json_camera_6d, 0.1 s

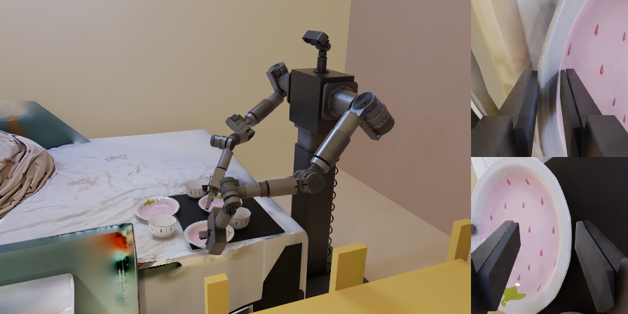R -119 210 1773, -33 89 -31, -8 30 95, 30. L -105 338 1588, -32 61 72, -7 -78 63, 11. Camera 905, 0 -94 -34
{"right": {"position": [-0.119, 0.210, 1.773], "rotation": [-0.941, -0.336, 0.028, -0.078, 0.298, 0.952], "gripper": 0.030}, "left": {"position": [-0.105, 0.338, 1.588], "rotation": [-0.945, -0.150, -0.292, -0.071, -0.775, 0.627], "gripper": 0.011}}

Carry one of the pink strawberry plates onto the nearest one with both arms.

{"right": {"position": [-0.119, 0.210, 1.773], "rotation": [-0.942, -0.335, 0.029, -0.078, 0.299, 0.951], "gripper": 0.031}, "left": {"position": [-0.106, 0.338, 1.593], "rotation": [-0.946, -0.141, -0.294, -0.077, -0.780, 0.621], "gripper": 0.002}}
